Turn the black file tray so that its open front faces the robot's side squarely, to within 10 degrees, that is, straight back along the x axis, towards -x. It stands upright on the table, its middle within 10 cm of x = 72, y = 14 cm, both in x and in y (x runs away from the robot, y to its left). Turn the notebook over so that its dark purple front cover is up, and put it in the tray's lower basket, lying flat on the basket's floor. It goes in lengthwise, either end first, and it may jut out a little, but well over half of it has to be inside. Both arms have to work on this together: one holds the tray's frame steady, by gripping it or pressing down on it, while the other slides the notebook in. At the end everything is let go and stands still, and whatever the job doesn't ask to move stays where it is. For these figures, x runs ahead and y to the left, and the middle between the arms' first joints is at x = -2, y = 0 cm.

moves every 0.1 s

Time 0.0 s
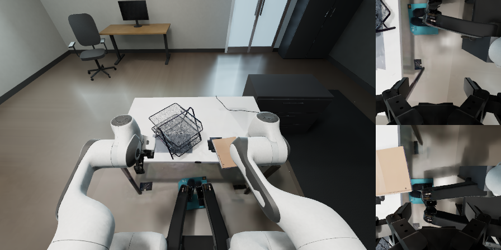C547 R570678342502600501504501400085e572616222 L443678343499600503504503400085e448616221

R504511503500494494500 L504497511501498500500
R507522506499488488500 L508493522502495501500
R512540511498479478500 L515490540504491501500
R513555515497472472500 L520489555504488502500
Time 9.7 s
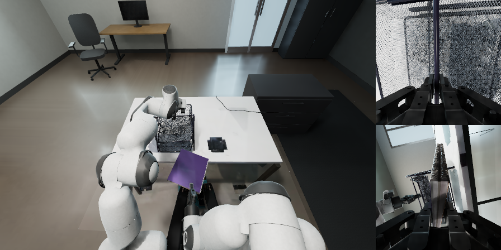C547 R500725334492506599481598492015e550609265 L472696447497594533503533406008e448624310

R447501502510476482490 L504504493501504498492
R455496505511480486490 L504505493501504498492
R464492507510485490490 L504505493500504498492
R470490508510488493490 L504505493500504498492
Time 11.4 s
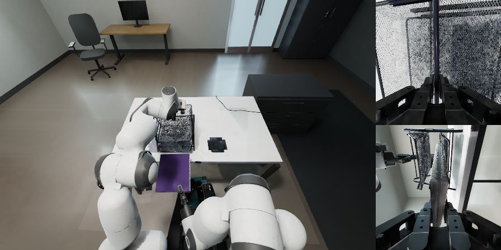C547 R485728333465500594500600500015e542613271 L472696447498593536502536407008e447623309

R492488535504500499490 L503505494498502499492
R493490556504500499490 L503505494498502499492
R494492571503501498490 L503504494498502499492
R494496580503501498490 L503505494498502499492
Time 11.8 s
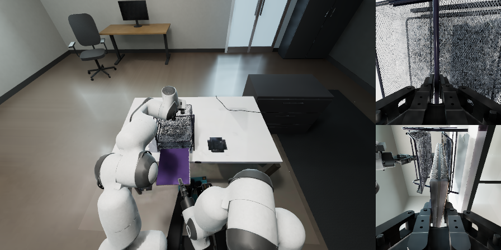C547 R485727345464498593500600502015e542613276 L472696447498593536502536407008e447623309

R494498583502501498490 L503505494498502499492
R493500582502501498490 L503504494498502499492
R491502581502500497490 L503504494498502499492
R490503580502500497490 L503505494498502499492
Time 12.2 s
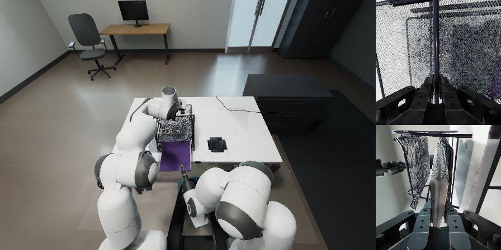C547 R486729368465499594501600501015e542617287 L472696447498593536502536407008e447623309

R489504580501500497490 L503505494498502499492
R490504574501500497490 L503504494498502499492
R490504568501499497490 L503504494498502499492
R491503556501499497490 L503505494498502499492
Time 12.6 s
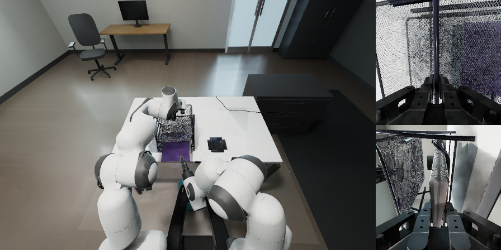C547 R485734387465501594503600500015e540622296 L472696447498593536502536407008e447623309

R493502547e491514516 L503505494498502499492
R494501537e491511511 L503504494498502499492
R494503529 L503504494
R494503521 L502505494
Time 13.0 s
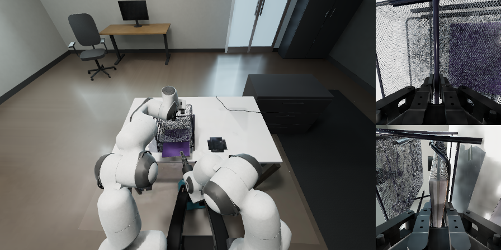C547 R485734395466500594504600501015e537625299 L472696447498593536502536407008e447623309

R495504516498498499490 L502505494
R496504513 L502504494
R496504511498498499490e497503502 L502504494
R497504510e496503501 L502504494
